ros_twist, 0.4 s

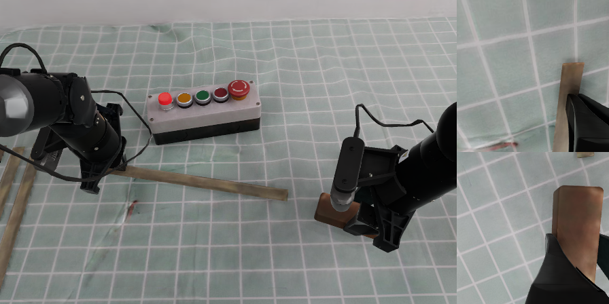R 265 -132 56, 11 31 -94, 92 -39 -2, 38. L 391 224 16, 23 -4 -97, 95 -20 23, 0. Camera 30 31 517, 60 2 -80, -2 -100 -3

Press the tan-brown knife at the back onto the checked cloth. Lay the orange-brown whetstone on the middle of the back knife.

right_twist: {linear: {x: 0.056, y: 0.129, z: 0.001}, angular: {x: -0.01, y: -0.01, z: 0.11}}
right_gripper: {position: 0.032}
left_twist: {linear: {x: 0.000, y: 0.000, z: 0.000}, angular: {x: 0.00, y: 0.00, z: 0.00}}
left_gripper: {position: 0.000}
